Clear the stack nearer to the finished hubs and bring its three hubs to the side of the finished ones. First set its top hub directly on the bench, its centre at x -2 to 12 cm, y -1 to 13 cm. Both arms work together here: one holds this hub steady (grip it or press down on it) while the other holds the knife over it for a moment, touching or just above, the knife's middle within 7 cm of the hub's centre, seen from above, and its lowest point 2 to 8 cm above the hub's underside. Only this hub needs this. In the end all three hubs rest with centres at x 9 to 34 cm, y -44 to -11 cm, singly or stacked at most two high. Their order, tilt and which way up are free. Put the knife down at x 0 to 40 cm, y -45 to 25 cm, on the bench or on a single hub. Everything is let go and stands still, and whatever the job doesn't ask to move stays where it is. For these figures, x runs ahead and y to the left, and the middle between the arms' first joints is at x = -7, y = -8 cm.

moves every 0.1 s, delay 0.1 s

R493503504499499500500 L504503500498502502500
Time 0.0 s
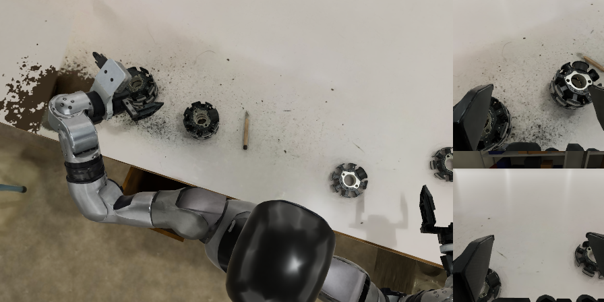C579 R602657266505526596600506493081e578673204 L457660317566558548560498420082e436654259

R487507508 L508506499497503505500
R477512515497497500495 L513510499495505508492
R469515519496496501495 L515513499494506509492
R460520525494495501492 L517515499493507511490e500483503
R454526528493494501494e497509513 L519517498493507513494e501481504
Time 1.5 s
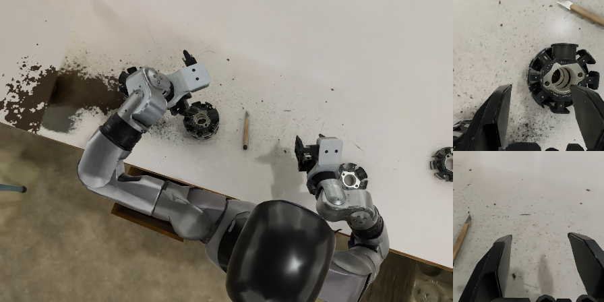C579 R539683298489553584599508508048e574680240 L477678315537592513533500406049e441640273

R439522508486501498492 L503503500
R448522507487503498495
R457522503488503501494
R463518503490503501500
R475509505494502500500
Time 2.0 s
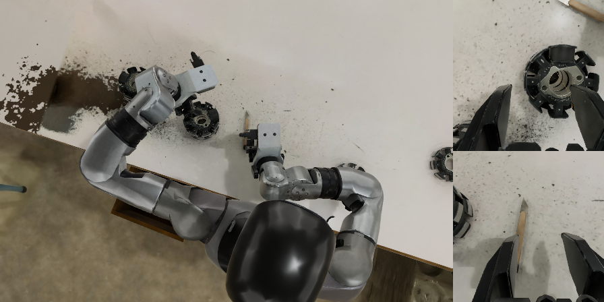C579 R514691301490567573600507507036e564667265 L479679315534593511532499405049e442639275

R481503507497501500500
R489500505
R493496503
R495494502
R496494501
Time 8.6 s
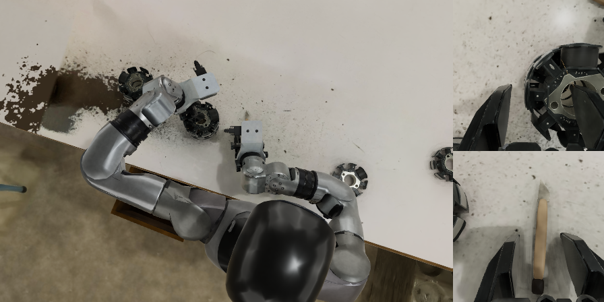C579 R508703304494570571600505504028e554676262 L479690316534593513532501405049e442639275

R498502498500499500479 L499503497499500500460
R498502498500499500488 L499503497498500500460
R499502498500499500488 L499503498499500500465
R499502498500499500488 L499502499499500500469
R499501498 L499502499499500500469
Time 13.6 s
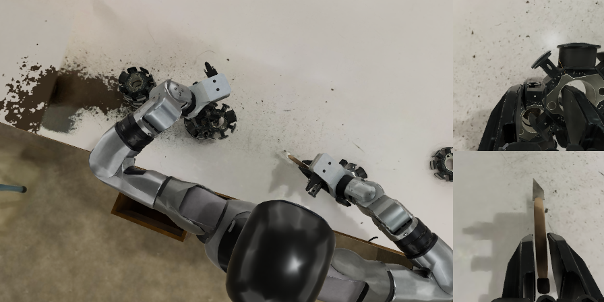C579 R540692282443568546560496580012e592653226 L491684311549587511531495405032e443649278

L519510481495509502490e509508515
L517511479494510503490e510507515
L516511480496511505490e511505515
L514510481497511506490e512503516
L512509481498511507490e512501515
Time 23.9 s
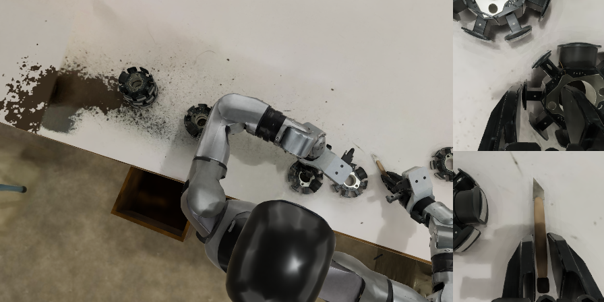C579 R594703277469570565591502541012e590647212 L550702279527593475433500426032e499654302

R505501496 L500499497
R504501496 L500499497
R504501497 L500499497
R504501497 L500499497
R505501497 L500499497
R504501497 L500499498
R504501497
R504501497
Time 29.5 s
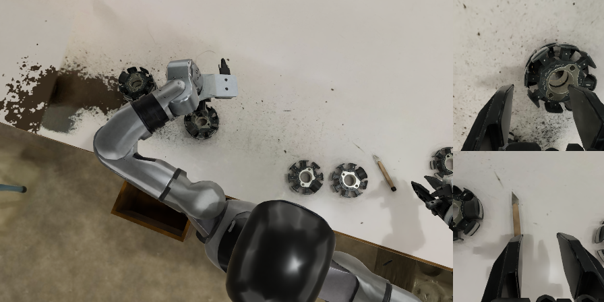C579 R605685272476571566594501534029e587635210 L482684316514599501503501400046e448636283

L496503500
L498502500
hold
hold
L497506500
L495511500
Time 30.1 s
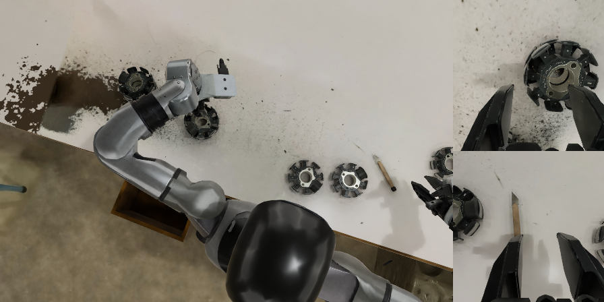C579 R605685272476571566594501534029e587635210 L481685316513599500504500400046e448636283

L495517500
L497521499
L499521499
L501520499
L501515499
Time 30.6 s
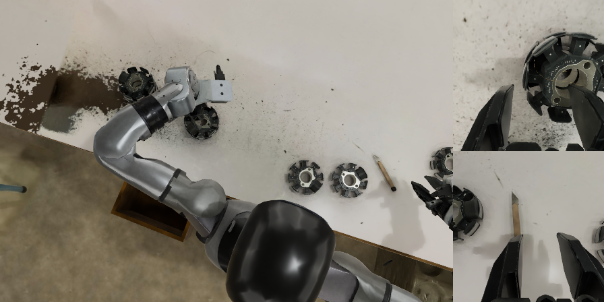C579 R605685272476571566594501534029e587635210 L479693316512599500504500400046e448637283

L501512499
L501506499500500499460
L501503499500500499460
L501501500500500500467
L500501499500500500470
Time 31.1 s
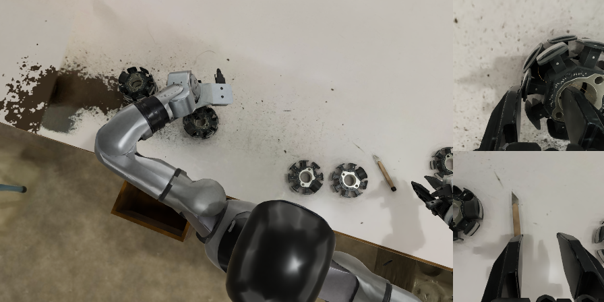C579 R605685272476571566594501534029e587635210 L479697316512599500504500400031e448637284

L500501499500500500470
L501501499500500499470
hold
hold
hold
hold
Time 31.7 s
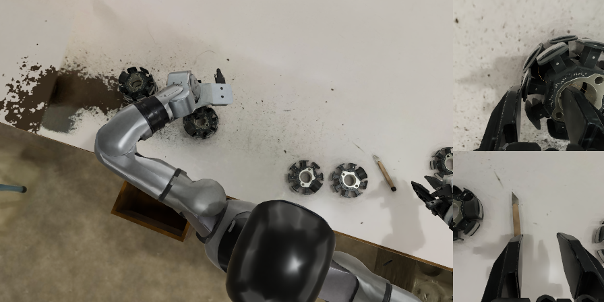C579 R605685272476571566594501534029e587635210 L479697316513599501504500400031e448637283

L500493499
L500485499
L512479500500502500490
L523477503501504500490
L540485502501507500490
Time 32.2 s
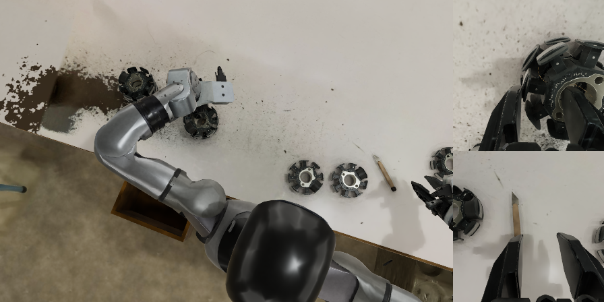C579 R605685272476571566594501534029e587635210 L482693315513599499503499400031e450637285

L550492503501507500490
L562497502501509500490
L567498502501508499490
L570497500502507499490
L572496499502505499490
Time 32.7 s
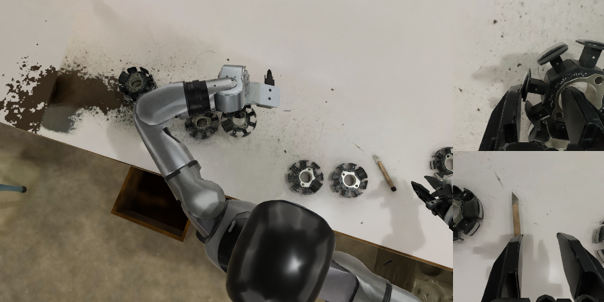C579 R605685272476571566594501534029e587635210 L508693315511599496485498401031e467640299

L572495495502503499490
L571495492502501498490
L567495489502498498490
L566494487502497498490
L558495489503496498490
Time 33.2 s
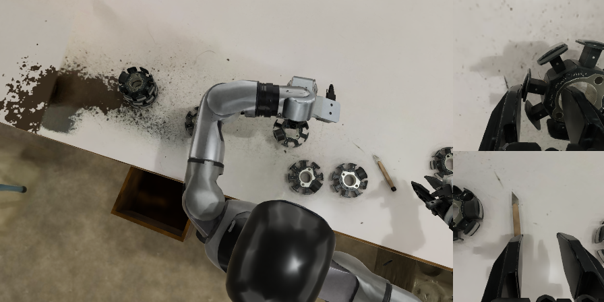C579 R605685272476571566594501534029e587635210 L540695308510599494477497403031e497644302

L551496492503496498490
L532506499503496498490
L519515503503497499490
L507516506503498499490
L504512505
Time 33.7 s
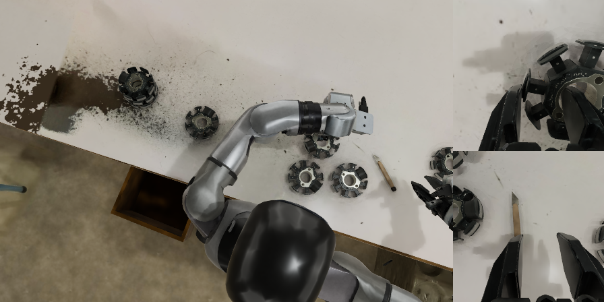C579 R605685272476571566594501534029e587635210 L556700302511599495480497402031e514647294

L502503505
L503499504
L502499504
L502499504
L502498504
L502498504
L502499504
L502499504
L502498503503501500517
L502498503503501500517
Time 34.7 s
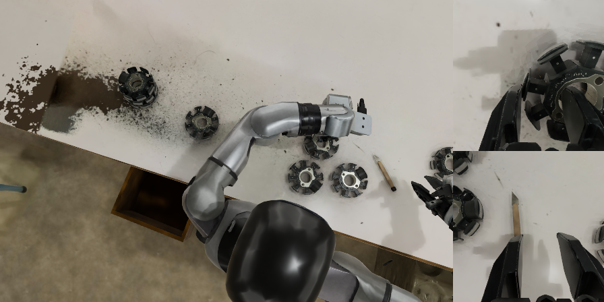C579 R605685272476571566594501534029e587635210 L557702303512599495481497402032e515649294

L501498503502501500514
L500498502
L501497502
L501497502
L500497503
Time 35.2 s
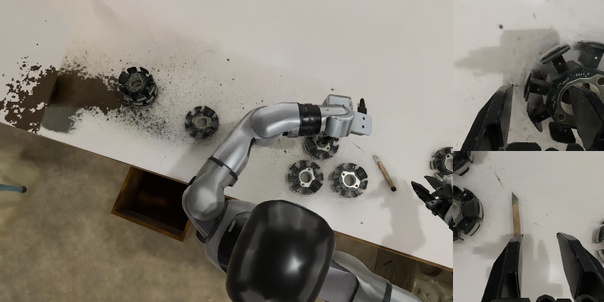C579 R605685272476571566594501534029e587635210 L557703303512599496481498402047e515649294

L501489502
L501481502
L498469503
L494463504
L477472508
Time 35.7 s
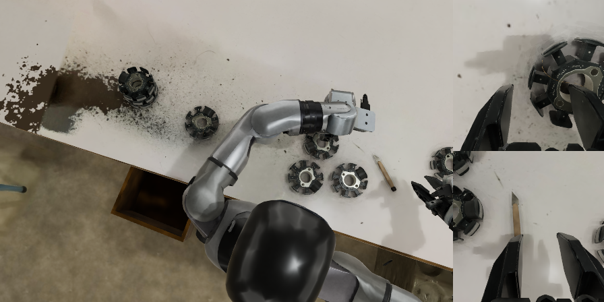C579 R605685272476571566594501534029e587635210 L557697304513599496481499402047e513646295

L460484513
L446493515
L442495513501503500500
L439496511501503499500
L438496509500502499500
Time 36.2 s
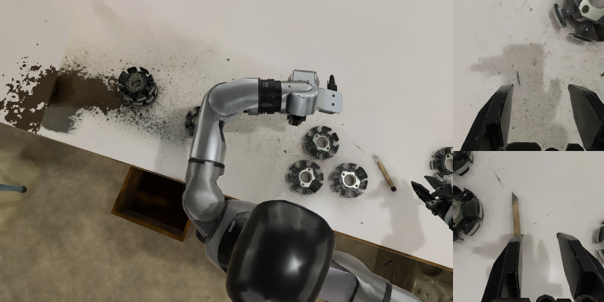C579 R605685272476571566594501534029e587635210 L534692313511599497485499401047e493642303

L437496505500500499500e436488492
L437497502500498499500e438488483
L437499497499495499500
L441499496500494499500
L448500494499494500500
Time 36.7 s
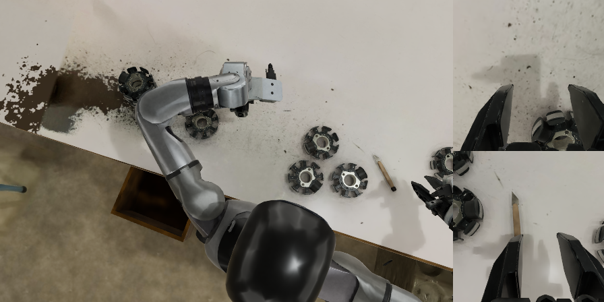C579 R605685272476571566594501534029e587635210 L503691317513599499495500400047e464638298

L454500496500495500500
L462500497500497500500
L467499499501497500500
L477499499500498500500
L483500499
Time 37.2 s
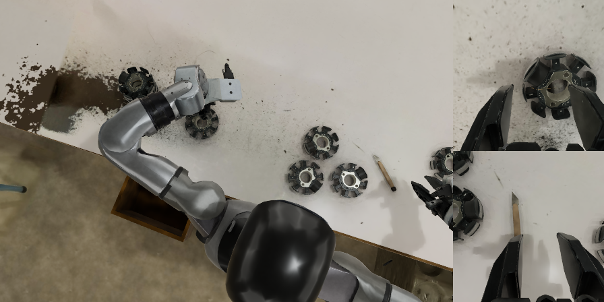C579 R605685272476571566594501534029e587635210 L483691316513599501505500400047e450637285

L491500500
L496500501
L499499501
hold
hold
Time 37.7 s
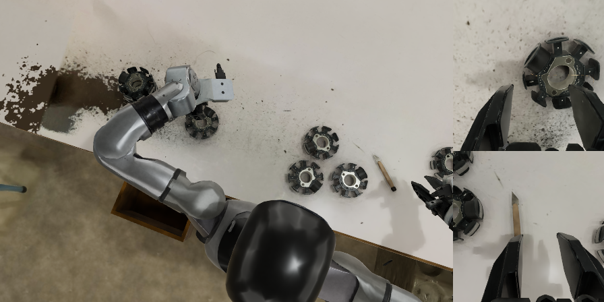C579 R605685272476571566594501534029e587635210 L480691316513599500506500400047e448637283

L499505501
L498510502
L499517502
L500521501
L501521500
L501519500
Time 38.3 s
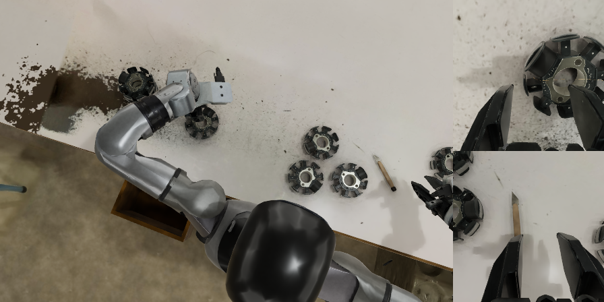C579 R605685272476571566594501534029e587635210 L479697316512599500506500400047e449637284

L502514500
L501511500
L501506500500499499460
L501503499500499499460
L501500500500500500467
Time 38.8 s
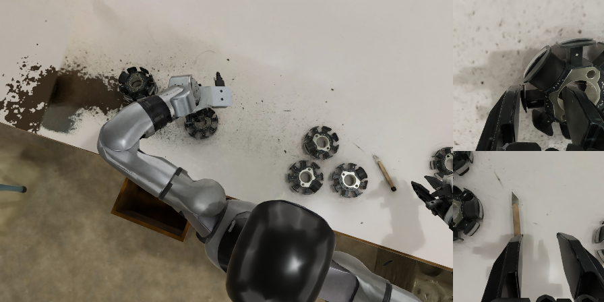C579 R605685272476571566594501534029e587635210 L479702316513599500506500400033e449638285

L500500499500500500469
L500500499500500500469
L501500499500500500469
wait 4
L500492500
L500484500
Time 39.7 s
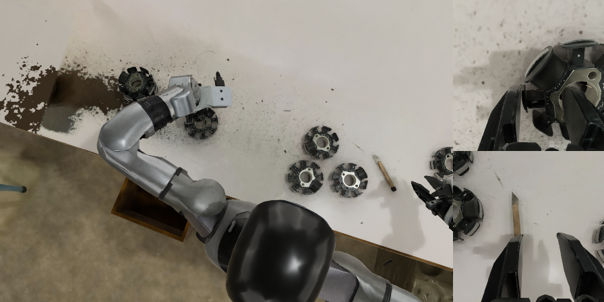C579 R605685272476571566594501534029e587635210 L479702316512599501506500400032e449638285

L512477497500504499490
L522474496501508499490
L539480490501515500490
L550487486501520500490
L561490481501523500490
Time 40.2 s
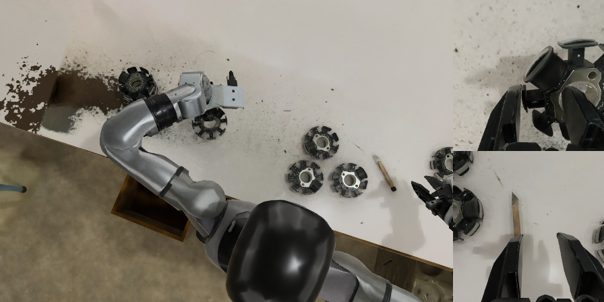C579 R605685272476571566594501534029e587635210 L488695314512599499494500400032e453638288

L565490478500524499490
L567488474500524499490
L566488471500522499490
L564487467501518499490
L563487465501516499490
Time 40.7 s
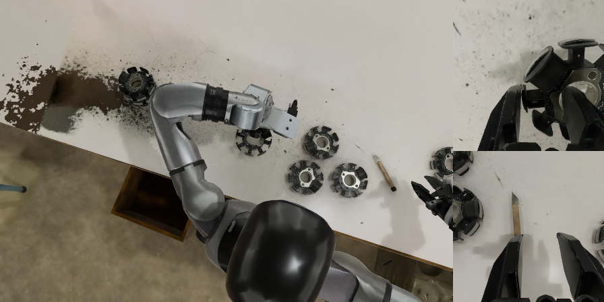C579 R605685272476571566594501534029e587635210 L518693301510599493455498410032e475639301

L559487463501513499490
L556487463501512498490
L549488466501509498490
L545490470500508498490
L531503482500505498490e528495485
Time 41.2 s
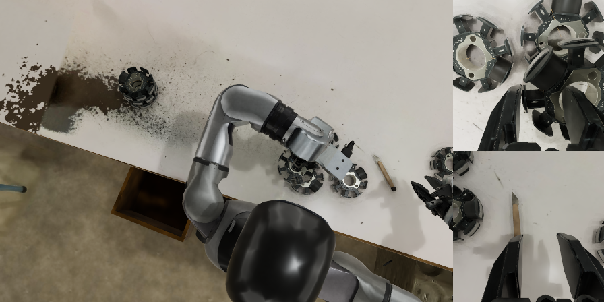C579 R605685272476571566594501534029e587635210 L542690283508599491435498424032e503639300

L520515492500502498490e515503492
L508519499
L504516498
L502507500
L503501500
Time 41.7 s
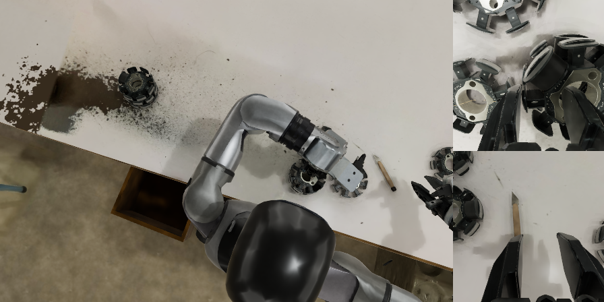C579 R605685272476571566594501534029e587635210 L548696279508599490433498425032e510641297

L502499500
L502499500
L502499500
L502499500
L502499500
L502499500
L502499500
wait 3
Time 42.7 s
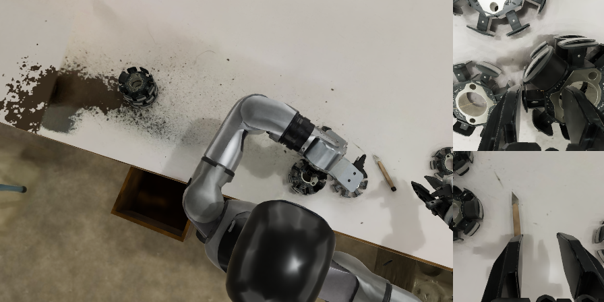C579 R605685272476571566594501534029e587635210 L549696279509599490433498426032e510642297

hold
L500500500501500500516
L500500500501500500516
L500499500500500500513
hold
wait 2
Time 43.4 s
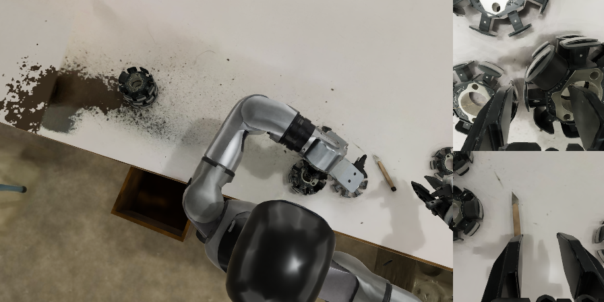C579 R605685272476571566594501534029e587635210 L549696280509599491433500426046e510641297

hold
L500491500
L500483500
L498472501
L495465500
L488467503
L481473504e478473501
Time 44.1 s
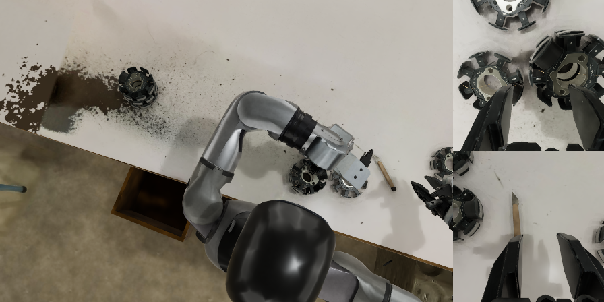C579 R605685272476571566594501534029e587635210 L548686281510599493433501426046e508634296

L482482504e479479501
L484489502
L490497500
L495499500
L499501499
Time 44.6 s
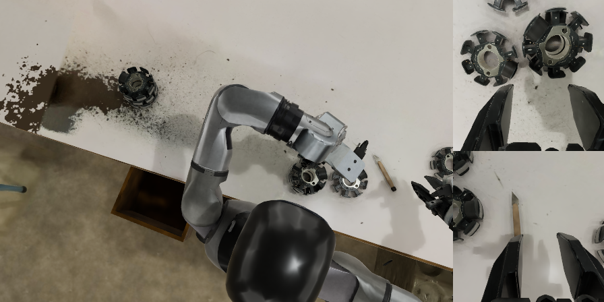C579 R605685272476571566594501534029e587635210 L543678283510599491433500426046e501626296

hold
hold
hold
hold
hold
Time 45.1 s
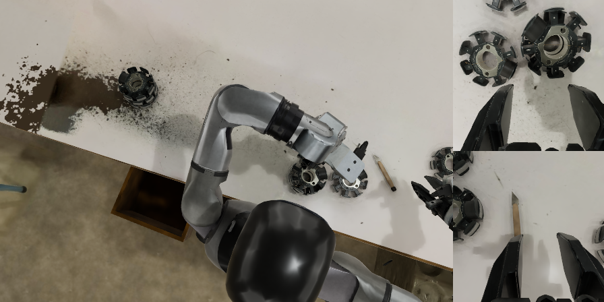C579 R605685272476571566594501534029e587635210 L543678283510599491433500426046e501626296

hold
hold
hold
hold
hold
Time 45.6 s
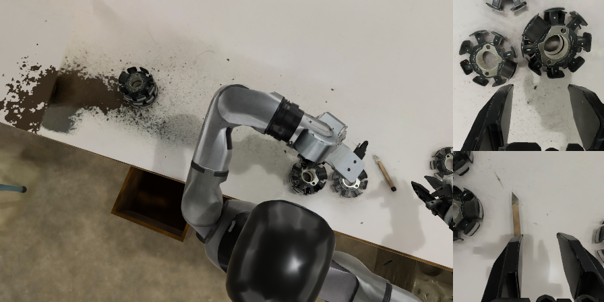C579 R605685272476571566594501534029e587635210 L543678283510599491433500426046e501626296

hold
hold
hold
hold
hold
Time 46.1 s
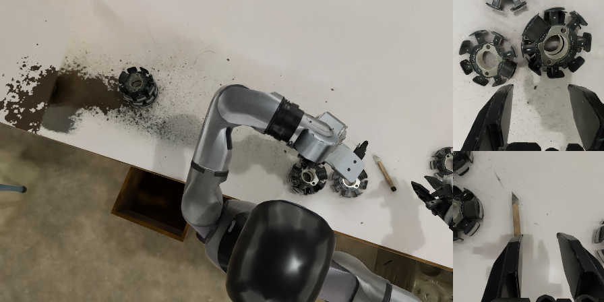C579 R605685272476571566594501534029e587635210 L543678283510599491433500426046e501626296

done
